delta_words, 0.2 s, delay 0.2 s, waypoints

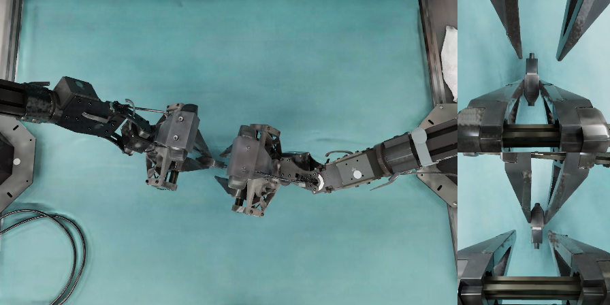R -2 728 129, -72 67 20, 22 -6 97, 36. L -40 752 147, 69 70 -18, -22 -4 -98, 16. Camera 794, 1 98 21, 100 -1 0

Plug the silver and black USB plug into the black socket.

R right 3 down 15 away 3 tipnear 3 tipright 1 open 1 L left 7 down 15 near 3 tipaway 2 tipleft 1 close 16
